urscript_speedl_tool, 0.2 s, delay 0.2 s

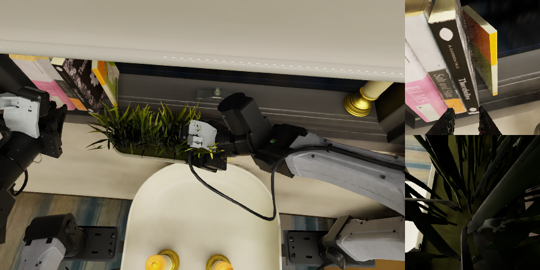R -31 589 232, -78 62 12, 7 -11 99, 62. L -289 454 266, 19 36 91, 95 16 -26, 22. Camera 708, 0 91 42, 100 0 0

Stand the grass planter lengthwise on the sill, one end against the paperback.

speedl(in_tool([0.013, 0.054, 0.007, -0.05, -0.01, 0.01]), a=5) # right
rq_move(126) # right
speedl(in_tool([-0.033, 0.028, -0.061, -0.38, -0.10, -0.06]), a=5) # left
rq_move(195) # left
